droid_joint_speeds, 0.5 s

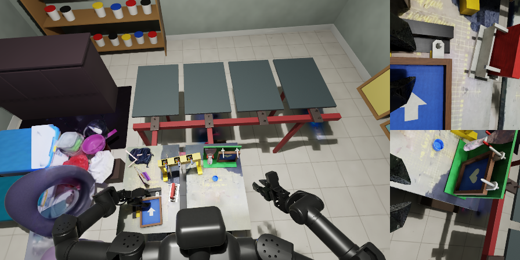R joints -82 -116 99 -144 -89 36 -14, 313 -353 232, 55 17 -82, 29 -96 0, 29. L joints -47 81 -92 -98 23 -3 -36, 283 316 24, 3 -51 -86, -100 -9 2, 43. Camera 66 -2 1351, 48 0 -88, -4 -100 -2

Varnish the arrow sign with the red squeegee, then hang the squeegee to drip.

[0.00, 0.00, 0.00, 0.00, 0.00, 0.00, 0.00, 0.69, -0.04, 0.30, 0.07, -0.67, 0.47, 0.58, 0.39, 0.54]
